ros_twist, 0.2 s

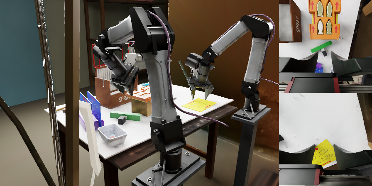R 273 -297 17, 34 -24 -91, -61 -79 -1, 70. L 350 158 136, 5 -67 -74, -100 -7 0, 47. Camera -345 777 427, 68 -67 -31, -71 -71 -1

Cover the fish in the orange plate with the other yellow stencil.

right_twist: {linear: {x: -0.014, y: 0.029, z: 0.016}, angular: {x: 0.00, y: 0.00, z: 0.00}}
right_gripper: {position: 0.070}
left_twist: {linear: {x: 0.000, y: 0.000, z: 0.000}, angular: {x: 0.00, y: 0.00, z: 0.00}}
left_gripper: {position: 0.046}
